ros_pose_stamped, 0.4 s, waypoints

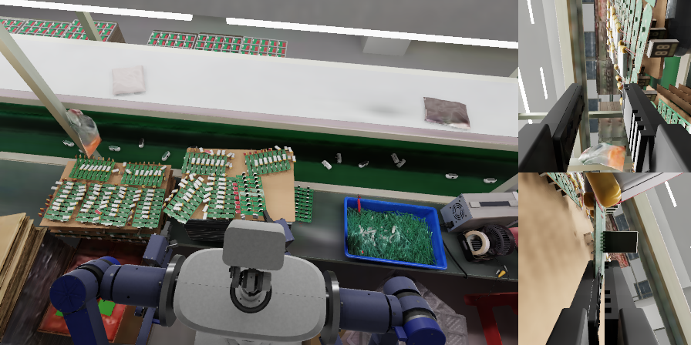R 341 -19 313, 89 46 -1, 17 -31 93, 2. L 256 334 307, 100 -6 -3, -3 1 -100, 21. Camera -119 -12 1367, 52 3 -85, 10 -99 3
right_pose: {position: {x: 0.3413, y: -0.0191, z: 0.3129}, orientation: {x: 0.471, y: 0.530, z: 0.659, w: 0.250}}
right_gripper: {position: 0.0021}
left_pose: {position: {x: 0.2562, y: 0.3344, z: 0.3066}, orientation: {x: -0.490, y: 0.526, z: -0.504, w: 0.479}}
left_gripper: {position: 0.0212}

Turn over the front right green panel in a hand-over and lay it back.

right_pose: {position: {x: 0.3394, y: -0.0112, z: 0.3031}, orientation: {x: 0.401, y: 0.592, z: 0.580, w: 0.390}}
right_gripper: {position: 0.0000}
left_pose: {position: {x: 0.2570, y: 0.3337, z: 0.3083}, orientation: {x: -0.491, y: 0.526, z: -0.504, w: 0.478}}
left_gripper: {position: 0.0220}
